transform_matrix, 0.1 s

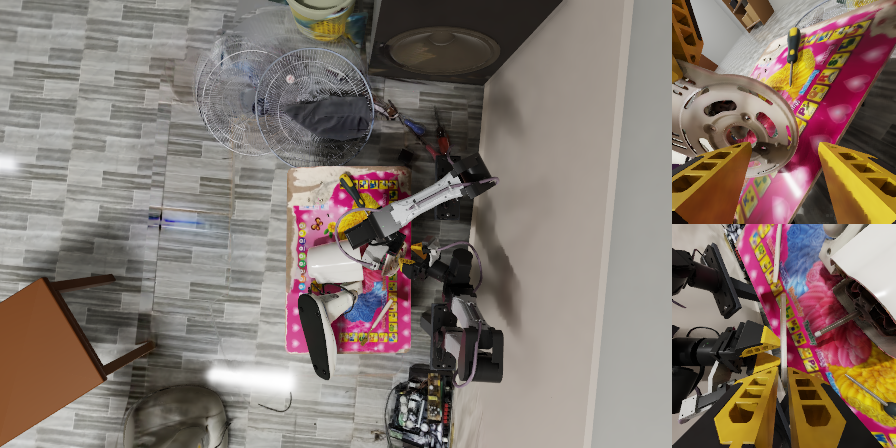R 194 -33 142, -27 42 -86, 82 -37 -44, 8. L 128 -20 52, 79 -41 -45, -61 -56 -56, 66. Camera 357 -47 1529, 0 -4 -100, -100 -4 0
right matrix: 0.506 0.819 -0.270 0.194 0.826 -0.370 0.425 -0.033 0.248 -0.438 -0.864 0.142; gripper: 0.008
left matrix: 0.030 -0.608 0.793 0.128 -0.720 -0.564 -0.405 -0.020 0.694 -0.559 -0.454 0.052; gripper: 0.066

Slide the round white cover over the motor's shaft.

right matrix: 0.505 0.820 -0.271 0.196 0.819 -0.355 0.451 -0.035 0.273 -0.450 -0.850 0.141; gripper: 0.000
left matrix: 0.089 -0.561 0.823 0.116 -0.649 -0.659 -0.379 -0.015 0.755 -0.501 -0.423 0.067
